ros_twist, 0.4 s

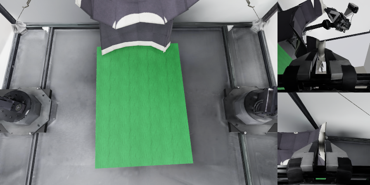R 253 -154 497, 76 28 -59, 16 -95 -25, 11. L 272 161 478, -23 -97 -5, -22 0 98, 12. Camera -156 -7 799, 29 0 -96, 0 -100 0

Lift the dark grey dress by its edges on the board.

right_twist: {linear: {x: 0.002, y: 0.002, z: -0.001}, angular: {x: 0.00, y: 0.00, z: 0.00}}
right_gripper: {position: 0.000}
left_twist: {linear: {x: 0.001, y: 0.001, z: 0.003}, angular: {x: 0.00, y: 0.00, z: 0.00}}
left_gripper: {position: 0.000}
